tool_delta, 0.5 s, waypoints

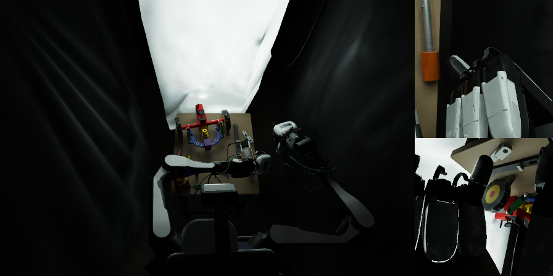R 346 1017 531, -55 83 -7, -4 -11 -99, 48, tips 48 107 63, 49 34 70, 27 74 -2, 39 71 -18, 48 69 -36. L 254 1155 516, -4 96 26, 99 1 12, 35, tips 32 -109 65, 36 -39 73, 25 -74 9, 40 -72 -4, 57 -69 -15. Camera 1163, 1 87 49, 100 -1 0

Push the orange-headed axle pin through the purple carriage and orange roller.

R500500500500500500497t500501500i500499500r500500500l500500500 L496501509499500501483t501506499i500496499
